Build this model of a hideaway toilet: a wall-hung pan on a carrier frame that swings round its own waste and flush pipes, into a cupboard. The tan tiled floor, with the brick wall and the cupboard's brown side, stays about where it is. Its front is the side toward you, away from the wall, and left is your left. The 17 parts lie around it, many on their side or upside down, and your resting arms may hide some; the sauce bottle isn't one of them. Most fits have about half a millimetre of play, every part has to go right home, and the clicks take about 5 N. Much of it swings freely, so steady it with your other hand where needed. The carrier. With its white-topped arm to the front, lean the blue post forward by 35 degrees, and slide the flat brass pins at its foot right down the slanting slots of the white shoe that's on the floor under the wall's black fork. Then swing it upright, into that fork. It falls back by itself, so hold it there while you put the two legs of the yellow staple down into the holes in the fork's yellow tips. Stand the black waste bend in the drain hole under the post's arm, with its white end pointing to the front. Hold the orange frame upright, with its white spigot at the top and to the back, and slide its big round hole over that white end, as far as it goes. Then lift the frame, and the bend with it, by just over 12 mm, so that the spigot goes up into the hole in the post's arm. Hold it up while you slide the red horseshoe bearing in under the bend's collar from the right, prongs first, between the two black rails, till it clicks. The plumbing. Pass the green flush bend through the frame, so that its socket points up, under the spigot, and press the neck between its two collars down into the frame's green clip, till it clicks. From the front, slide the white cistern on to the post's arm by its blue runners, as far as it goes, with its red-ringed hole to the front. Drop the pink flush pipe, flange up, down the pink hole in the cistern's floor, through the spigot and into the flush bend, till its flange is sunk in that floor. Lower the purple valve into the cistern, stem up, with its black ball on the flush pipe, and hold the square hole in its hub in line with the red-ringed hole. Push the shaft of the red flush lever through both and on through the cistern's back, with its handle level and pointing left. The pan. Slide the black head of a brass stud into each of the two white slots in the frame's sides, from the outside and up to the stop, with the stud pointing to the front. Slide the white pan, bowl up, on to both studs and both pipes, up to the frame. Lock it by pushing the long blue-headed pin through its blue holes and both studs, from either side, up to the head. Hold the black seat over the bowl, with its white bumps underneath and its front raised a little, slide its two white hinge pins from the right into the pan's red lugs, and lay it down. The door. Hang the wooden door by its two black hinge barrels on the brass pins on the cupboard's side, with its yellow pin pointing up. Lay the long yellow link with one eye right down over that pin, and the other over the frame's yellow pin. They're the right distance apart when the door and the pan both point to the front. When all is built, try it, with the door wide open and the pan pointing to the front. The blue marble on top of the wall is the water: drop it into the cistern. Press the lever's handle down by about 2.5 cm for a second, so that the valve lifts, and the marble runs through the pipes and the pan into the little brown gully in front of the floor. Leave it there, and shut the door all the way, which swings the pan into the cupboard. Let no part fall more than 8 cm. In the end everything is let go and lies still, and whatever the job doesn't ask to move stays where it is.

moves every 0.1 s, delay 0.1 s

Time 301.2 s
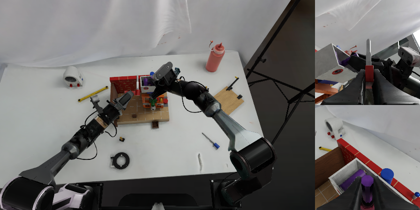C565 R493670361435550557566500575013 L474662340568493573528410466007

L516528485481501484493
L514529484481501485493
L509522489486500490493
L507521490488500492493
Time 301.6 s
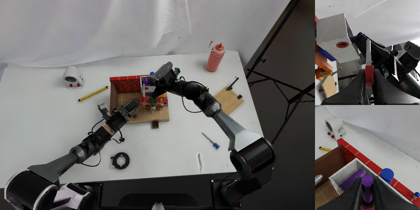C565 R493670361435550557566500575013 L480668335568495574511402484007

L506520490489499493493
L506521489489499493493
L505519491490499494493
L503515494493500497493
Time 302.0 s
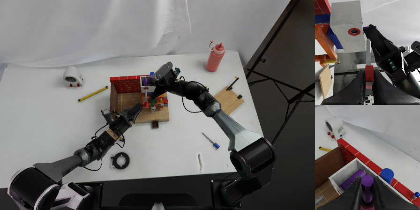C565 R493670361435550557566500575013 L482673332567497575502400494007

L501511500495500499493
L500510503497500500493
L500510506
L501508508498500500493
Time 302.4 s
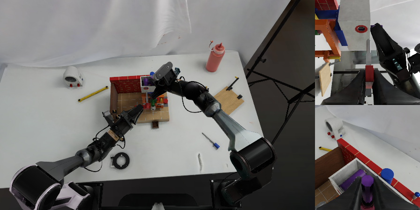C565 R493670361435550557566500575013 L482675332566499575499400499007

L501505509
L501504507
L501504503
L501504501
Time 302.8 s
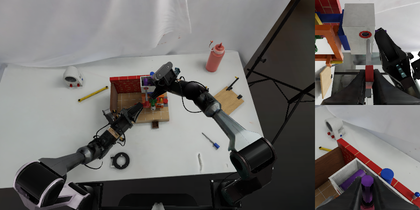C565 R493670361435550557566500575013 L482676334566499575499400501007

L502503500
L502503501
L501504501
L501503500
